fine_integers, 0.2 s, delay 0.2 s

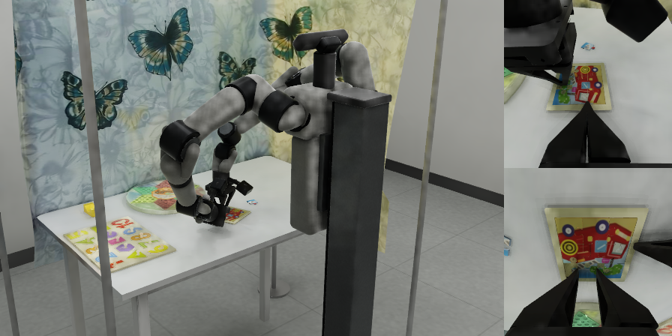R 349 82 14, 1 0 -100, -36 93 0, 27. L 281 127 16, 31 -79 -53, -94 -35 -3, 0. Camera -1113 1165 818, 72 -60 -34, -64 -77 0
34892,8186,1414,-5675,30850,-50,2743,28086,12672,1612,19297,-13695,10925,0

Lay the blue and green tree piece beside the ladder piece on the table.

34747,7972,2205,-5700,30936,-132,2189,27059,13309,40,19651,-13803,10326,0
